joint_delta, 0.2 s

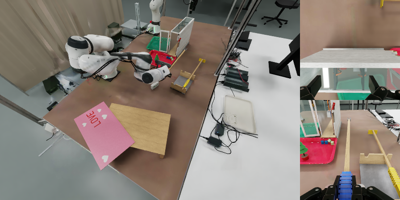R joints -78 70 77 -121 -11 136 -91, 580 -405 181, 5 86 -51, 100 -4 2, 24. L joints 1 2 -27 -99 1 100 -23, 520 291 402, 0 1 -100, -4 -100 -1, 87. Camera 846 -1158 864, -30 51 -81, 87 48 -2

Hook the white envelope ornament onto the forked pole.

R649546459628509526515476 L500500500500500500500501
